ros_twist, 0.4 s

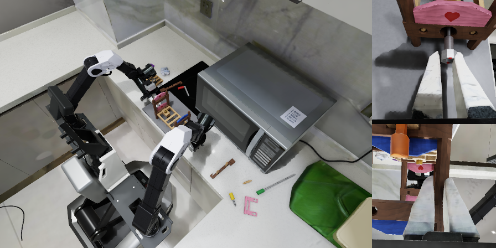R 352 -99 108, 1 78 -62, -100 1 -1, 14. L 393 115 47, -1 -87 -49, -100 0 1, 15. Camera 37 -514 989, 35 39 -85, 74 -67 0

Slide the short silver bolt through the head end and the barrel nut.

right_twist: {linear: {x: 0.000, y: 0.000, z: 0.000}, angular: {x: 0.00, y: 0.00, z: 0.00}}
right_gripper: {position: 0.000}
left_twist: {linear: {x: 0.000, y: -0.024, z: 0.000}, angular: {x: 0.00, y: 0.00, z: 0.00}}
left_gripper: {position: 0.000}
